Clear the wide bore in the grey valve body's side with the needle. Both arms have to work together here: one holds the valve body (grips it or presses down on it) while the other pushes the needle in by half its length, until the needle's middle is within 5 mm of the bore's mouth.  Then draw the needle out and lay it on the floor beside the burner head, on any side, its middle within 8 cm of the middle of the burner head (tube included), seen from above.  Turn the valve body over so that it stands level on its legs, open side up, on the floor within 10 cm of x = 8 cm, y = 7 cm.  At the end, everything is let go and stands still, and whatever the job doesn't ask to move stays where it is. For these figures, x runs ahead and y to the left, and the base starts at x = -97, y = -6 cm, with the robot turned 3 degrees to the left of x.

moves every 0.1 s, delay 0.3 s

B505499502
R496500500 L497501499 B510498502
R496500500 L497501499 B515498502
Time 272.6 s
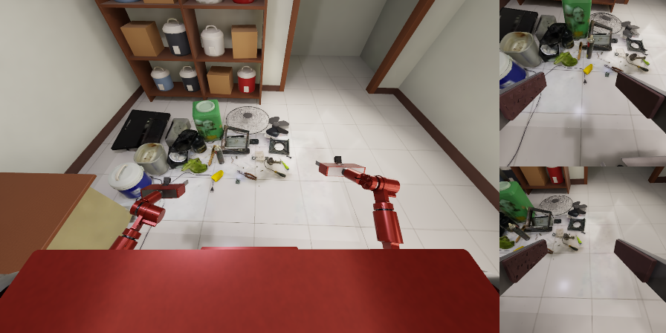C554 R601667380499564576600502499094e606631255 L404686360501568574600497501094e398634235 E500554

R497500500 B518497502
B518497502
B518496502
B518496502
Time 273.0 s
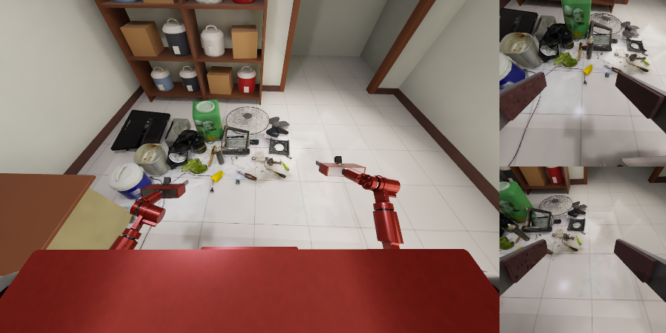C554 R601667379499565576600502499094e606631254 L404686360501567574600497501094e399634235 E500554

B518496502
B519496502
B519497502
B519497502
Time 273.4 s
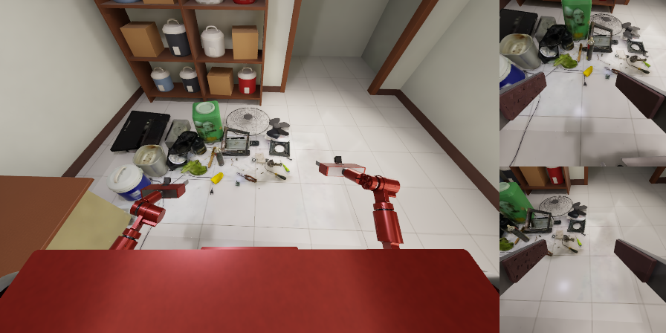C554 R601667379499565576600502499094e606631254 L404686360501567574600497501094e398634235 E500554

B518497502
B518496501
B518496502
B518496502
